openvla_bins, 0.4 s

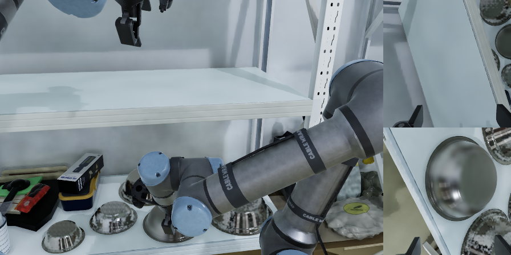R -40 265 987, 15 57 81, 20 -82 54, 87. L -106 -214 695, 3 31 95, -20 93 -30, 87. Camera 753, 0 -93 -37

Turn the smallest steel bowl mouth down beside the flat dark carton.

done
